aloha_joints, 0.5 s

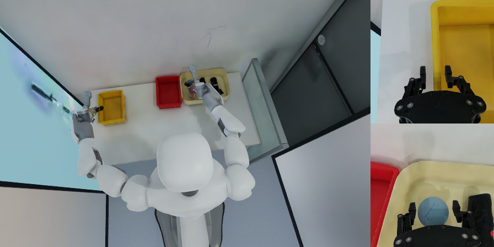R joints 75 8 -79 -33 84 31 -15, 751 -99 88, 73 15 -67, 20 -98 0, 63. L joints -70 53 72 -40 -68 39 -15, 618 571 71, 64 6 -77, 9 -100 0, 31. Camera -38 6 1242, 37 -3 -93, -10 -99 -1
[-1.217, 0.930, 1.253, -0.694, -1.187, 0.680, -0.270, 0.44, 1.306, 0.145, -1.385, -0.569, 1.463, 0.544, -0.262, 0.90]

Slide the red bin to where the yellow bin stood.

[-1.218, 0.931, 1.251, -0.703, -1.190, 0.680, -0.267, 0.46, 1.304, 0.146, -1.386, -0.568, 1.462, 0.544, -0.262, 0.91]
